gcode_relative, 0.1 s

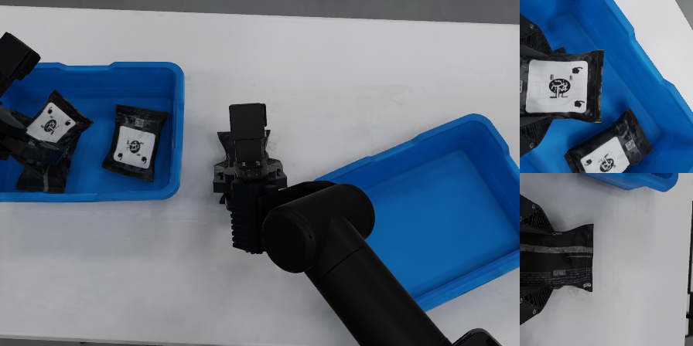R 517 24 21, 59 9 -80, 13 -99 -1, 55. L 533 345 61, 34 -19 -92, -58 -81 -4, 67. Camera 134 -16 908, 39 2 -92, 5 -100 0

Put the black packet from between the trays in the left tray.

T1 G91 G1 X0.3 Y0.2 Z0.9 A0.0 B0.0 C0.0 S14.4
T2 G91 G1 X0.5 Y0.5 Z1.1 A0.0 B0.0 C0.0 S25.8
